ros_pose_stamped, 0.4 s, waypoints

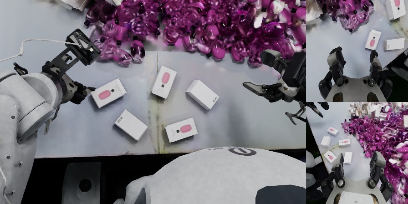R 313 -197 195, 49 74 -47, 84 -55 1, 85. L 300 224 114, 37 -37 -85, -71 -71 0, 78. Camera 153 197 857, 11 -21 -97, -2 -98 21
right_pose: {position: {x: 0.3126, y: -0.1972, z: 0.1946}, orientation: {x: -0.752, y: -0.410, z: -0.456, w: 0.241}}
right_gripper: {position: 0.0846}
left_pose: {position: {x: 0.3001, y: 0.2241, z: 0.1143}, orientation: {x: 0.889, y: -0.367, z: 0.252, w: 0.105}}
left_gripper: {position: 0.0780}

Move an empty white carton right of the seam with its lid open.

right_pose: {position: {x: 0.2837, y: -0.0997, z: 0.1958}, orientation: {x: -0.669, y: -0.588, z: -0.344, w: 0.299}}
right_gripper: {position: 0.0589}
left_pose: {position: {x: 0.2737, y: 0.1591, z: 0.0690}, orientation: {x: 0.850, y: -0.494, z: 0.156, w: 0.093}}
left_gripper: {position: 0.0558}
